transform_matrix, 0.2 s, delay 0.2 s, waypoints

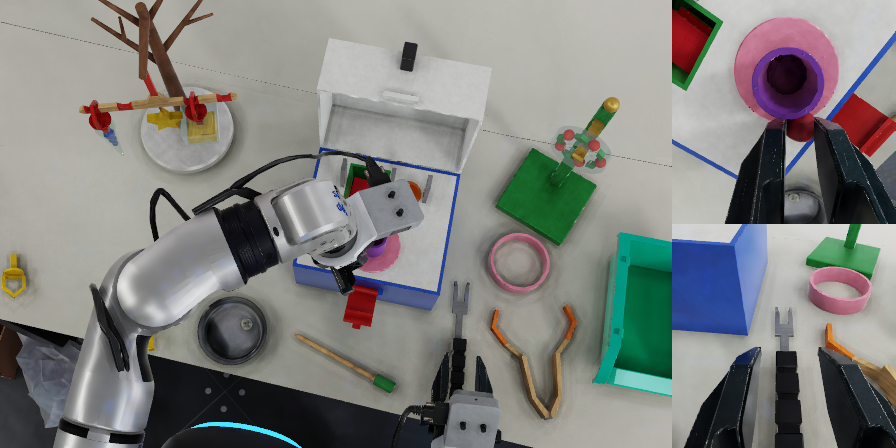R 218 -171 57, 96 6 -28, 6 -100 1, 32. L 310 -29 114, 12 -20 -97, -84 -54 1, 15. Camera 74 -52 946, 30 6 -95, 18 -98 0
right matrix: 0.277 0.063 0.959 0.218 0.028 -0.998 0.057 -0.171 0.960 0.011 -0.279 0.057; gripper: 0.032
left matrix: 0.532 -0.839 0.116 0.310 -0.815 -0.544 -0.201 -0.029 0.232 0.012 -0.973 0.114; gripper: 0.015

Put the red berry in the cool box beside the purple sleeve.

right matrix: 0.272 0.056 0.961 0.218 0.022 -0.998 0.052 -0.171 0.962 0.007 -0.273 0.057
left matrix: 0.530 -0.840 0.120 0.313 -0.817 -0.543 -0.192 -0.031 0.226 0.004 -0.974 0.104; gripper: 0.000
